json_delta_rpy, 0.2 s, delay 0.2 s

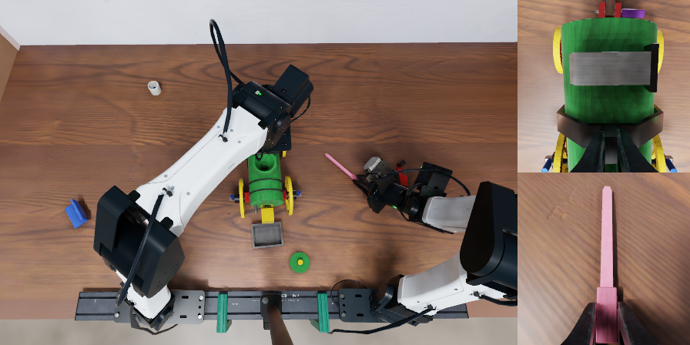R 309 -242 13, 56 56 -61, 70 -71 -1, 11. L 346 18 176, 27 1 -96, 6 -100 0, 7. Camera 56 27 794, 34 0 -94, 0 -100 0

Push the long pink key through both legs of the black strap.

{"right": {"position": {"x": 1.9, "y": 2.9, "z": 16.0}, "rotation": {"roll": 0.1, "pitch": 0.2, "yaw": 2.0}, "grip": 0.00}, "left": {"grip": 0.00}}
